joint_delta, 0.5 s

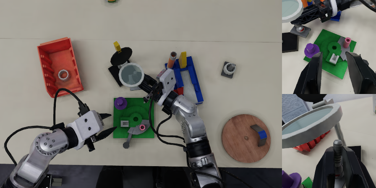R joints -32 2 6 19 16 19 35, 367 50 83, 58 81 -8, 74 -56 -37, 11. L joints 2 70 14 -42 -55 45 -38, 226 114 141, 37 -74 -56, -89 -45 1, 31. Camera 146 33 851, 21 0 -98, 2 -100 0

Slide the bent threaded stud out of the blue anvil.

R639488567231413592358489 L501501499500499500500501
